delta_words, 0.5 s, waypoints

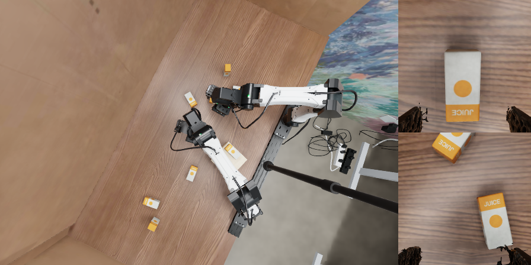R 88 823 194, -35 92 15, 42 1 91, 61. L -28 874 65, -23 97 12, 30 -5 95, 61. Camera 964, 0 100 7, 100 0 0

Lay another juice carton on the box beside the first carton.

R right 2 down 4 away 7 cw 2 tipright 1 close 1 L right 3 down 12 near 3 tipnear 1 tipright 1 close 1
